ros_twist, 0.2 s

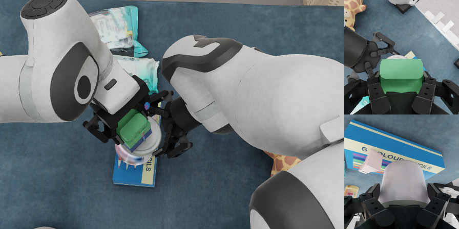R 270 3 114, -23 67 -71, -94 -34 -1, 81. L 255 36 237, -25 -28 -93, -74 68 0, 58. Camera 21 -49 1027, 31 0 -95, 1 -100 0

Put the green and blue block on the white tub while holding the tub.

right_twist: {linear: {x: -0.005, y: 0.013, z: -0.004}, angular: {x: 0.00, y: 0.00, z: 0.00}}
right_gripper: {position: 0.042}
left_twist: {linear: {x: 0.000, y: 0.000, z: -0.005}, angular: {x: 0.00, y: 0.00, z: 0.00}}
left_gripper: {position: 0.018}
